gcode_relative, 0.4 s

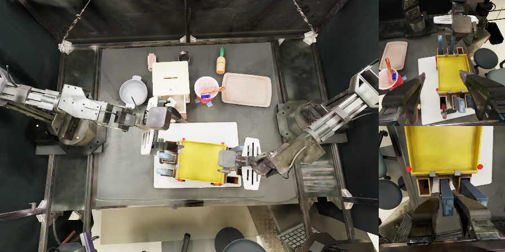R -174 -147 180, 5 25 -97, 99 -14 1, 20. L -90 34 325, -13 -81 -57, -99 15 2, 63. Camera -221 20 925, 25 -1 -97, -4 -100 0

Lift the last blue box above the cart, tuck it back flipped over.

T1 G91 G1 X-6.1 Y-4.3 Z37.4 A0.4 B0.2 C-0.7 S65.5
T2 G91 G1 X-3.4 Y-20.8 Z-15.7 A0.0 B-0.1 C0.3 S59.0
